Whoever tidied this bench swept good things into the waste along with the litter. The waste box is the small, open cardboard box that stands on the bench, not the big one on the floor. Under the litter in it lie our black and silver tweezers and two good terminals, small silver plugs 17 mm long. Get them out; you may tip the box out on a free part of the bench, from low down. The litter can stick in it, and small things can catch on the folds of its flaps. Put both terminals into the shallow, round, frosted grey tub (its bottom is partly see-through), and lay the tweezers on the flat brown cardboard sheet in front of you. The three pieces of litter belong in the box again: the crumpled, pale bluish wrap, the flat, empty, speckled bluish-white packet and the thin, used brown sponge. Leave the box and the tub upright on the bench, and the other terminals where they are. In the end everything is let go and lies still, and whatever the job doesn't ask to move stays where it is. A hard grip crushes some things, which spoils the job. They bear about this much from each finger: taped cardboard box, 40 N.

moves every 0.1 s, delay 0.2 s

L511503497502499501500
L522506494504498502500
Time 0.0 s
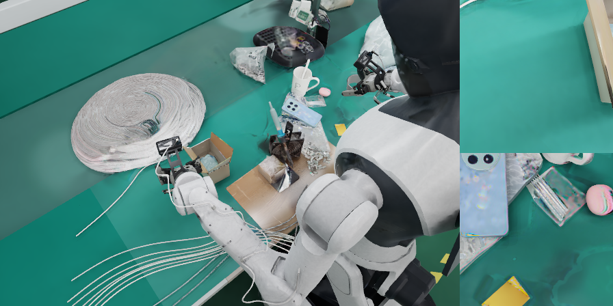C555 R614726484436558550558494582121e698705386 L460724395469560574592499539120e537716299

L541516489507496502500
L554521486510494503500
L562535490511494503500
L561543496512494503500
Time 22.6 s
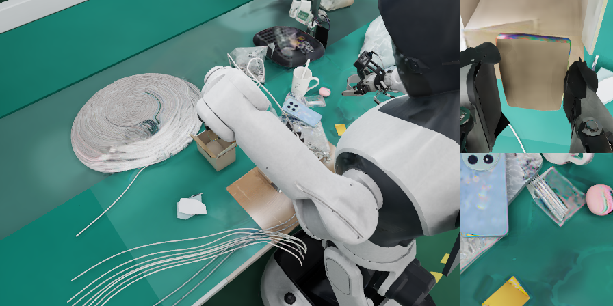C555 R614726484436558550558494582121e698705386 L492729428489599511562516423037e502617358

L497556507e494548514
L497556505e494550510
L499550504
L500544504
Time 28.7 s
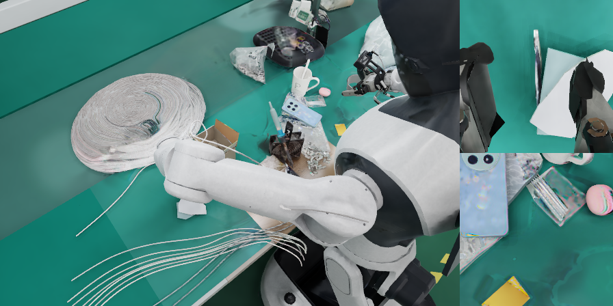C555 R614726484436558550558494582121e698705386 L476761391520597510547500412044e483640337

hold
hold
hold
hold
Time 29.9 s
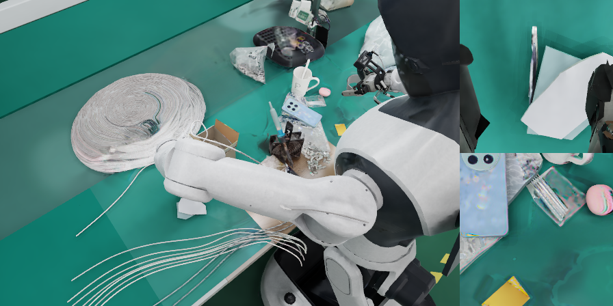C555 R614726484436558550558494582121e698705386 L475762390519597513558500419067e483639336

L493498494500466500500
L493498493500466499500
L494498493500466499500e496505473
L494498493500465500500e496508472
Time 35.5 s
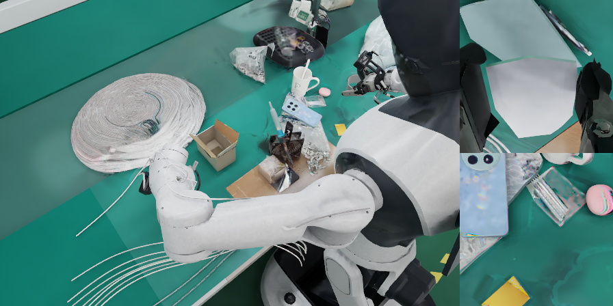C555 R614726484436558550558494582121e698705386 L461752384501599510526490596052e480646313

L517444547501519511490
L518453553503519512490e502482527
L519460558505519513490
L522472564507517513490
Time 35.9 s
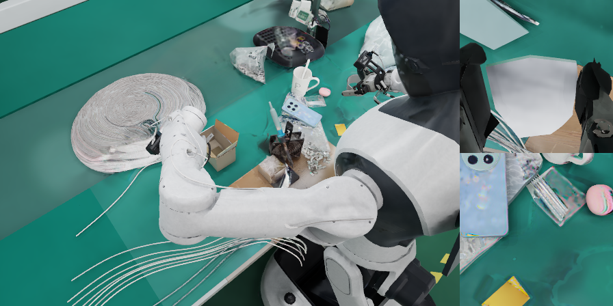C555 R614726484436558550558494582121e698705386 L468731401488599512551496586052e481638320

L522480567509516514490
L521492565511515514490
L521501563512513513490
L518519550514510513490
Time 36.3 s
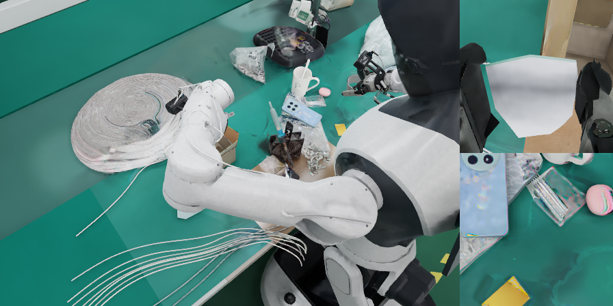C555 R614726484436558550558494582121e698705386 L475723424475593526568498573052e483636332

L514532539516508514490
L510545517514504512490
L508547505513502510490
L505541498510500507490
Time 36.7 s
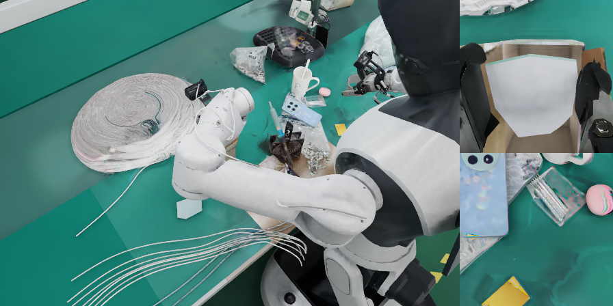C555 R614726484436558550558494582121e698705386 L481731445460576552578498562052e485648341

L504535497507500506490
L501521500505500504490
L501514499503500502490
L500504501
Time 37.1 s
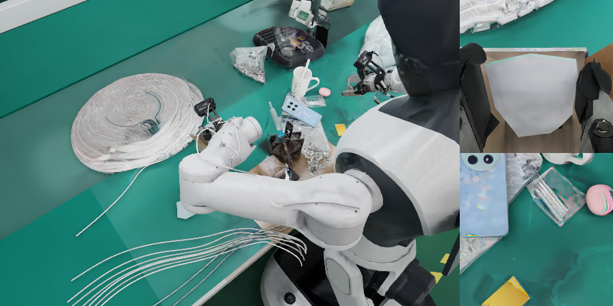C555 R614726484436558550558494582121e698705386 L482745444454565560579498562052e485662341

hold
L500499502e500496503
L500498502e500496503
L499497502
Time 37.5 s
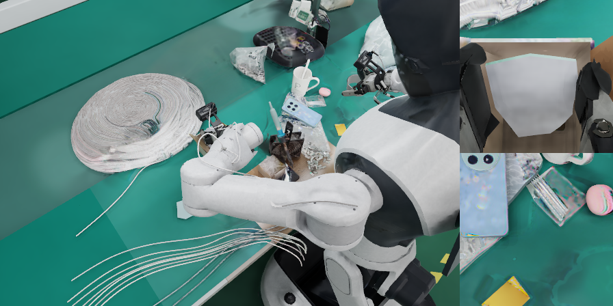C555 R614726484436558550558494582121e698705386 L482746444454564561579498562052e486664341

L499498501
hold
hold
hold
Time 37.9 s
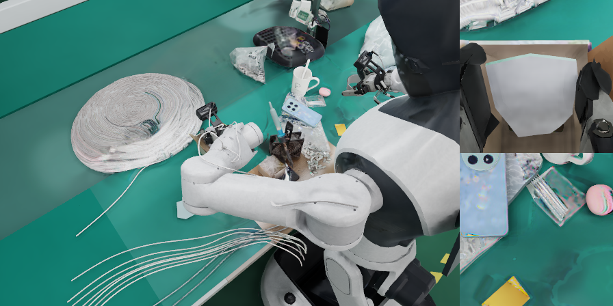C555 R614726484436558550558494582121e698705386 L482746444454564561579498562052e486664342

hold
hold
hold
L500500500500500500514
L500499500500500500507
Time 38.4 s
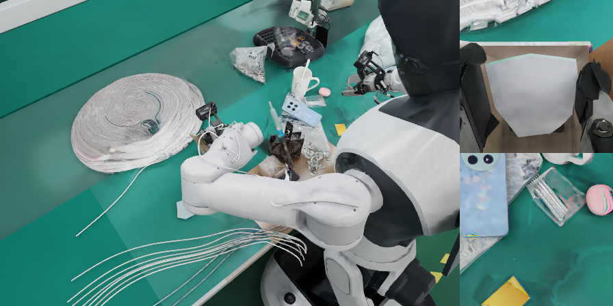C555 R614726484436558550558494582121e698705386 L482746444453564561579498562052e486663342

L500499500500500500506
hold
hold
hold
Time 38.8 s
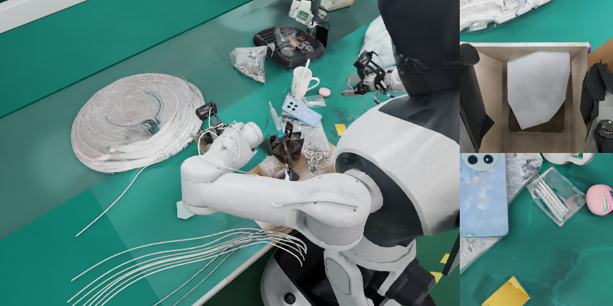C555 R614726484436558550558494582121e698705386 L482745445454564562579498562059e486663342

L502490497497500498500
L504480494495499496500
L505461488492500493500
L506452481488501491500
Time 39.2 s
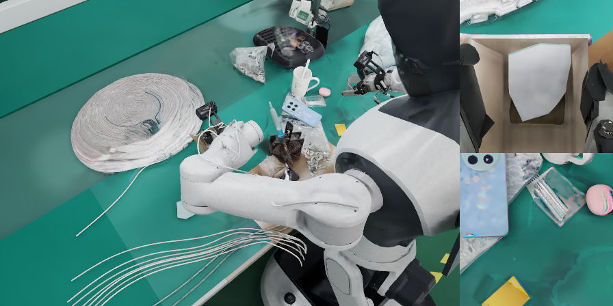C555 R614726484436558550558494582121e698705386 L483744443455567559578498562059e485660341

L495456469489504492500
L488469456489506493500
L479486441489506493500
L477492439490506494500
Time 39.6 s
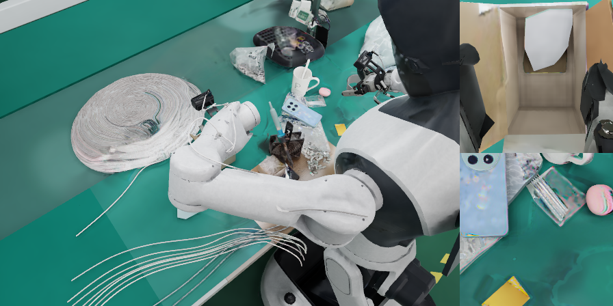C555 R614726484436558550558494582121e698705386 L483729429468583546581499558059e482643330

L476502439491498494500
L478507445493491493500
L482516457495481493500
L484522466497472494500
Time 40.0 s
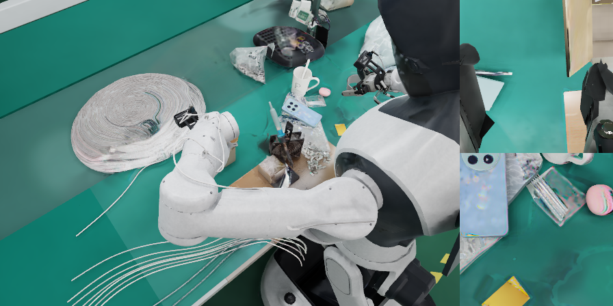C555 R614726484436558550558494582121e698705386 L476729408476590537582498558059e481636314

L488526473498468495500
L488528475498466495500
L489529477498466495500
L489529477498465495500
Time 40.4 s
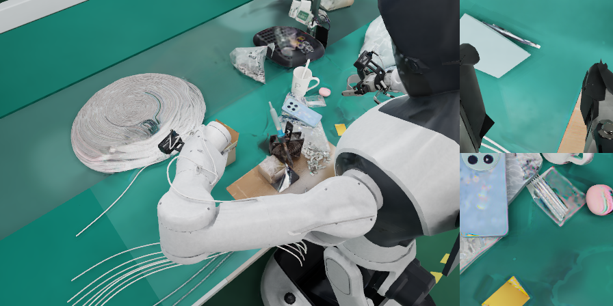C555 R614726484436558550558494582121e698705386 L468739394471594520546495589059e481642310

L487528476497464496500
L485528476497464496500
L488528477497468496500
L490524481498471497500e499506513
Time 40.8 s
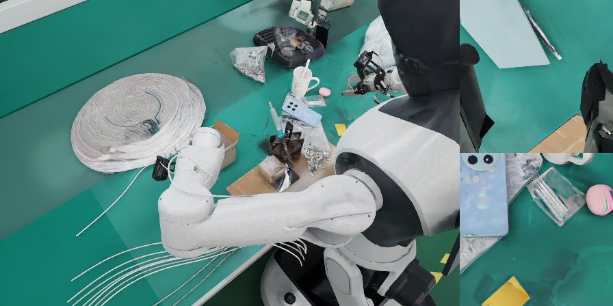C555 R614726484436558550558494582121e698705386 L463750384473596503496496600059e480646314

L492519486499477497500e500499514
L491514488499482499500
L493508493499488500500
L497507495499493499500
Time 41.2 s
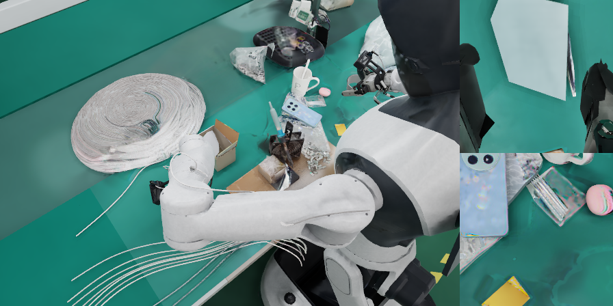C555 R614726484436558550558494582121e698705386 L460758377478597493462498592059e480649317

L498504498499497500500
L499502499e500496505
Le500495504
hold
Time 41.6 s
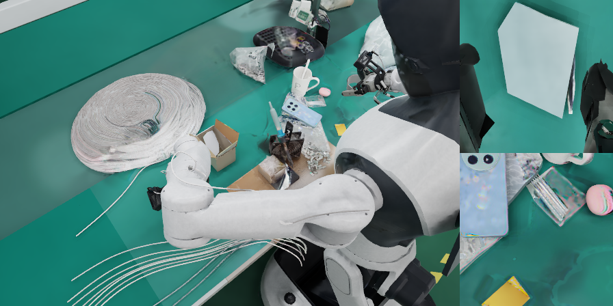C555 R614726484436558550558494582121e698705386 L459759376479597490456499590059e480649319

hold
hold
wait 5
L501509501505501495519
L501518502509501490519
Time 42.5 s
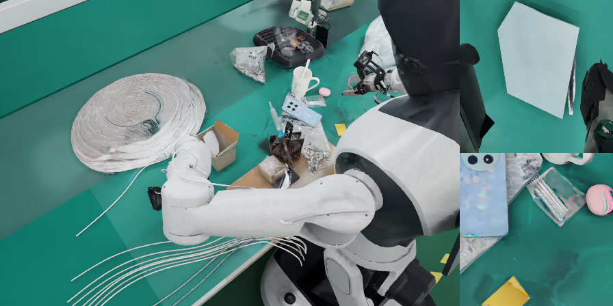C555 R614726484436558550558494582121e698705386 L459759376479597490456500590059e480648319

L499525496509500488513
L499528497510500488500
L499526496506500492500
L498523495502499496500e500507509
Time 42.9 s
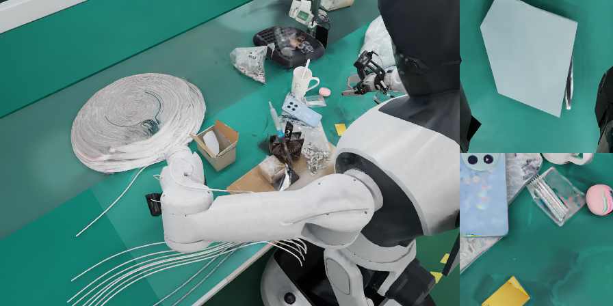C555 R614726484436558550558494582121e698705386 L460768378495600505458493591078e480651317

L500516498e500504511
L499511497
L499505498
L500503498
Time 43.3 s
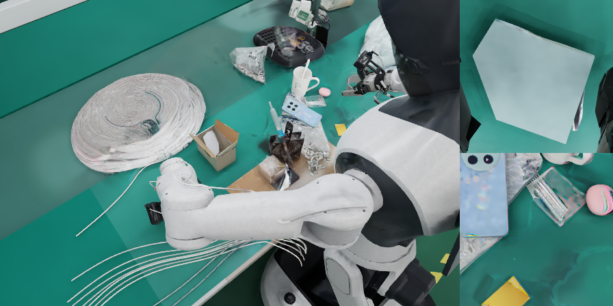C555 R614726484436558550558494582121e698705386 L460774377499600508457493590078e480654319

L500501498
L500501498
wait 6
L500501500500500500460
L500501500500500500460
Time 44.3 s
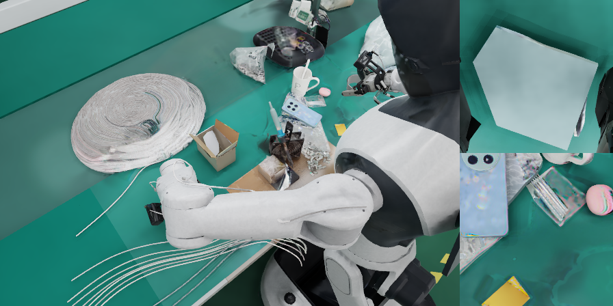C555 R614726484436558550558494582121e698705386 L460775377499600507457493590078e480654319

L499500500500500500460
L499500500500500500460
L500500501500500500460
L501500501500500500460
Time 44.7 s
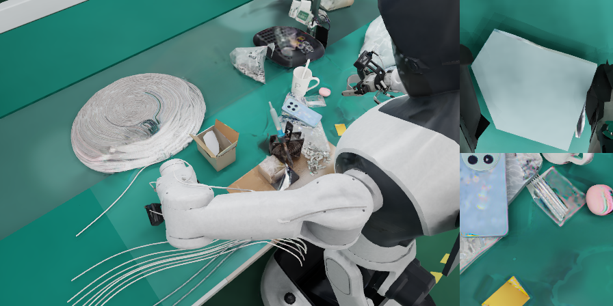C555 R614726484436558550558494582121e698705386 L460775377499600507457493590065e480654319

hold
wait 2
L500490500
L500479500
L499460505501503501490
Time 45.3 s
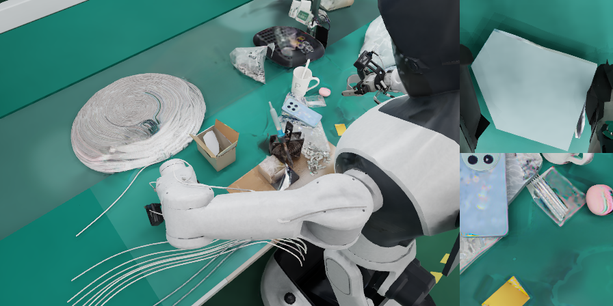C555 R614726484436558550558494582121e698705386 L460775377499600507458494590065e480653318

L501448511501507502490
L504442524500517504490
L507441533499525506490
L511442541499530508490
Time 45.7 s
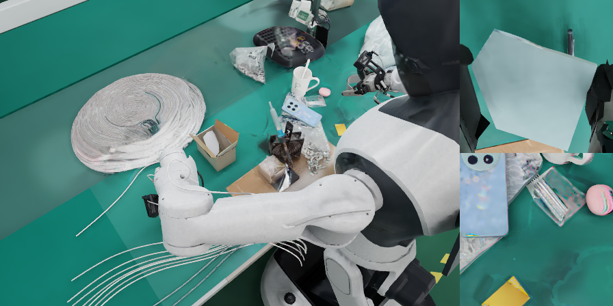C555 R614726484436558550558494582121e698705386 L461757379497600505469495595065e480645316

L513444544499532508490e505462525
L515451548500532509490e508459532
L513455550501532512490
L516465554503531513490
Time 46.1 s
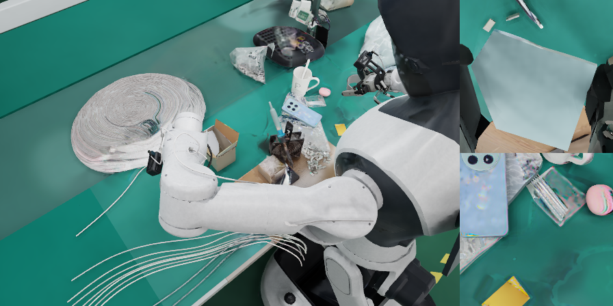C555 R614726484436558550558494582121e698705386 L466739394490599506508495600065e482635321

L518472558505530513490
L519483560507527513490e516482538
L520489562508525514490e516489538
L517499556509522515490
